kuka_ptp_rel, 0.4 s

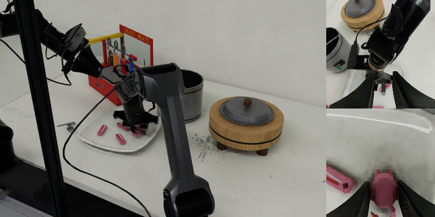R joints 51 123 -83 -27 37 56, 341 45 23, 41 11 -91, 26 -97 0, 32. L joints -19 60 -54 -42 55 76, 222 103 273, 36 -68 -64, -93 -28 -23, 21. Camera -546 -541 711, 76 42 -50, 49 -87 0

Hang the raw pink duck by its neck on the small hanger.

R: PTP_REL {A1 -0.48, A2 -3.18, A3 -2.43, A4 5.43, A5 5.09, A6 -3.72}
R: GRIP(0.0)
L: GRIP(0.0)
